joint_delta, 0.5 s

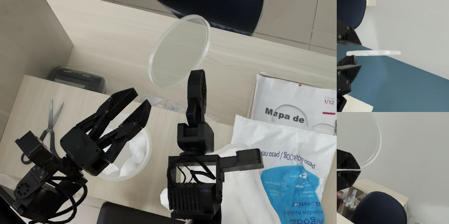R joints 16 -2 37 -116 -55 -16 -22, 453 8 137, 97 20 -14, -6 -36 -93, 1. L joints 43 24 -2 -144 34 5 -8, 357 107 199, 86 -51 -1, -48 -81 34, 36. Camera 199 7 898, 21 5 -98, 24 -97 0

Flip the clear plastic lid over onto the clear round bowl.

R500500500500500500500499 L409489479528533552517499
